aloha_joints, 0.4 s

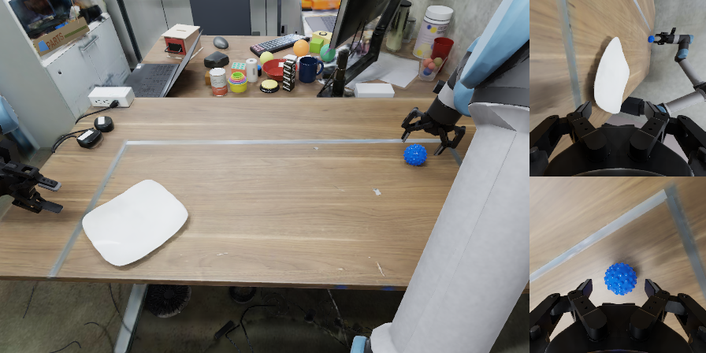R joints -207 -55 89 -125 -81 1, 678 -398 61, 8 14 -99, -46 -87 -16, 85. L joints -145 -49 82 -69 -134 62, 448 517 99, -9 -90 -42, -1 -42 91, 85. Camera 18 19 626, 69 3 -72, 2 -100 -2
[-2.537, -0.859, 1.432, -1.198, -2.331, 1.076, 1.00, -3.609, -0.952, 1.548, -2.173, -1.414, 0.018, 1.00]

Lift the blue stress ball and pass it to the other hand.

[-2.537, -0.859, 1.432, -1.198, -2.331, 1.076, 1.00, -3.608, -0.918, 1.564, -2.218, -1.414, 0.022, 1.00]
